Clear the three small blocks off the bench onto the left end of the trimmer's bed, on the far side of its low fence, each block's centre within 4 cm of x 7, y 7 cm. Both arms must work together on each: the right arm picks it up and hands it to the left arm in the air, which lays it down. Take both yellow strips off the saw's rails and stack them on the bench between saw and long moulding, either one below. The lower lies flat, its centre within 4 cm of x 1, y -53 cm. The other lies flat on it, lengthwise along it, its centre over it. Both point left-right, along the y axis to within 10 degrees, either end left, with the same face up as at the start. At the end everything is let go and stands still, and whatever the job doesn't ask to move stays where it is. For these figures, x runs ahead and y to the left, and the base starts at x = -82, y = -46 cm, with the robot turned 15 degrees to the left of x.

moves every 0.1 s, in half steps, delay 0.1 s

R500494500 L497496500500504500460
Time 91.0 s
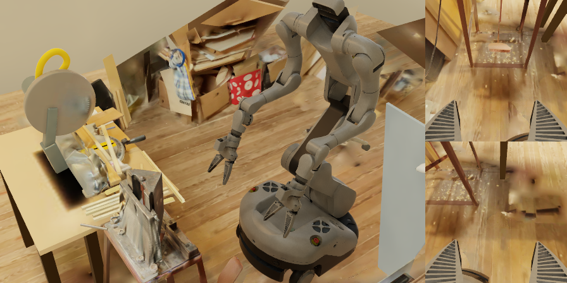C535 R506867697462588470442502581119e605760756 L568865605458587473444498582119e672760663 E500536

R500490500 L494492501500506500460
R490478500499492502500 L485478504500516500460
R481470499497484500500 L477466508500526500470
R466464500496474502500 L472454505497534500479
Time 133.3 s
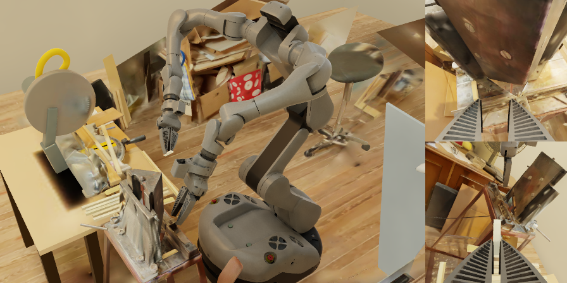C535 R454772621497543410420445476010e470693771 L467774528457586474465511593044e572652568 E500536

hold
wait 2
L492502519499506497500e492498502
L476502570494526491500e480492509
L456500641485554486500e462484518
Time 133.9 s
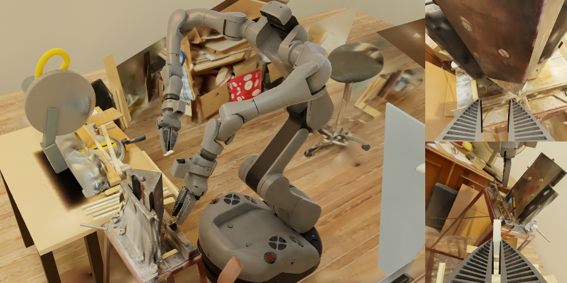C535 R454771620497543410420445476010e470693771 L466774532458587475472514595044e569651569 E500536

L454502699480576480500e446478527
L461498728471592474500e437476535
L477494733463600476500e431476543
L496498726459600478500e429478550
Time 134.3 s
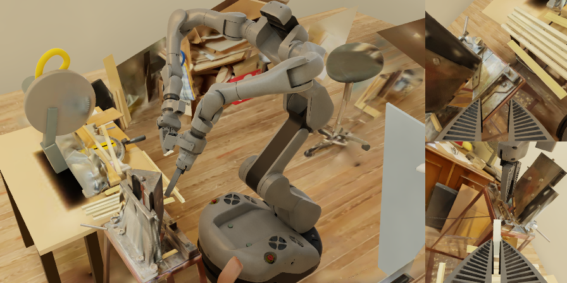C535 R454771620497543410420445476010e470693771 L458772573458589482533534588044e559647575 E500536

L503490707456596483500e432480553
L506482681456588490500e439482553
L509480654462574497500e449486548
L508482620471556500500e463492538
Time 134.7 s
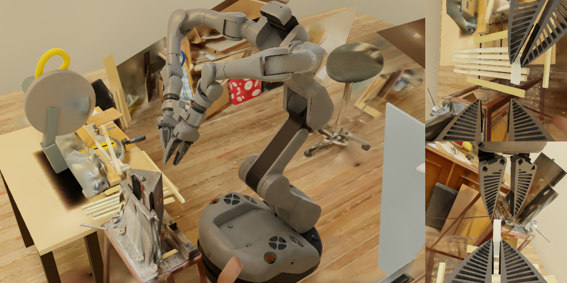C535 R454771620498543410420445476010e470693771 L457768609452586481577551539044e549643584 E500536

L506490575483534501500e477496524
L506498535496514499500e492498509
L502502516
L499500509
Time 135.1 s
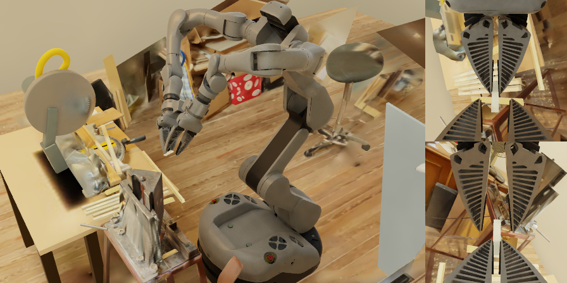C535 R454771620498543410420445476010e470693771 L458766617449584482581554524044e545643588 E500536

L500500507
L500500507
L500500507
L499500504
hold
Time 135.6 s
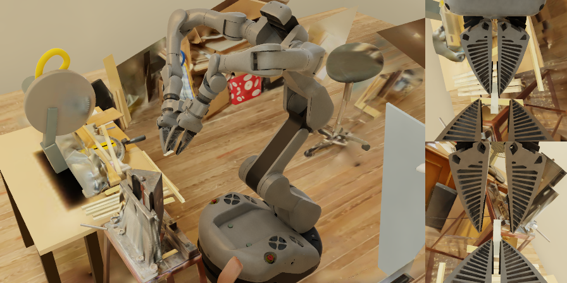C535 R454771620498543410420445476010e470693771 L458766618449584482581554524044e545642588 E500536

hold
hold
hold
L499500502500500500478
L498502503500500500478
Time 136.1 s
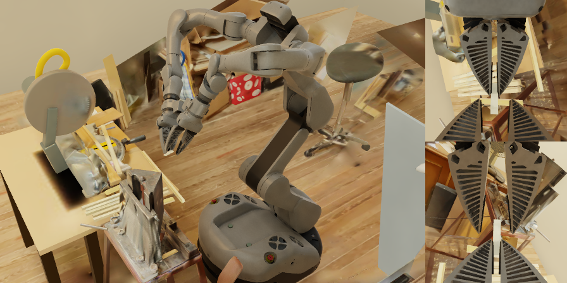C535 R454771620498543410420445476010e470693771 L458766618449584483581554524031e545642588 E500536

L496502502500500500491
L499502502e496476521
L502502501500500500479e496472524
L497496501500500500479
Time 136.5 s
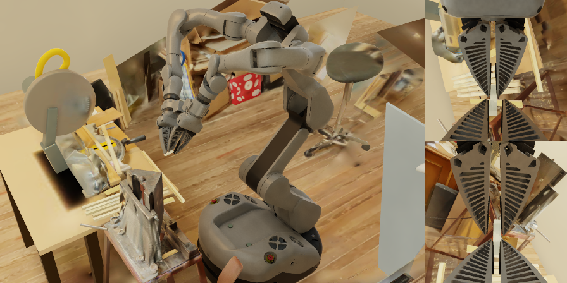C535 R454771620498543410420445476010e470693771 L458766618449584483581554523010e544641589 E500536

L500500500500500500491
L500500500500500500491
L500500500500500500491
hold
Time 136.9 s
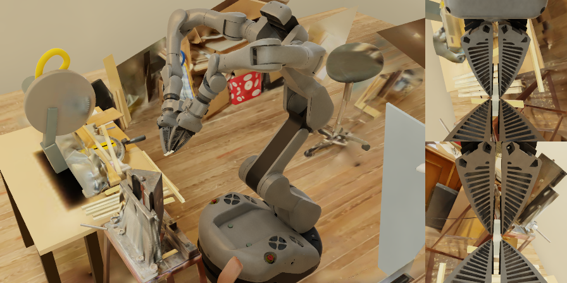C535 R454771620498543410420445476010e470693771 L458766618449584483581554523010e544639590 E500536

R498502499500502500529
R498502499500502500529
R500502500501500498518
L502504497
